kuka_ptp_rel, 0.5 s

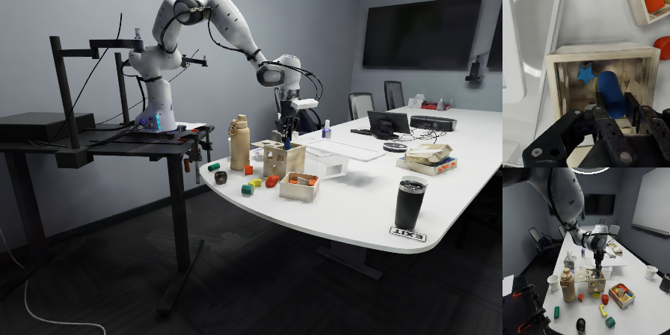R joints -34 41 24 -106 -25 142 -134, 620 -121 177, -1 1 -100, -67 -74 0, 29. Camera 612 -1441 490, -11 94 -32, 99 11 0

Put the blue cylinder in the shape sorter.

PTP_REL {A1 0.57, A2 1.98, A3 -0.70, A4 0.82, A5 -1.17, A6 0.97, A7 -0.48}
GRIP(0.0)
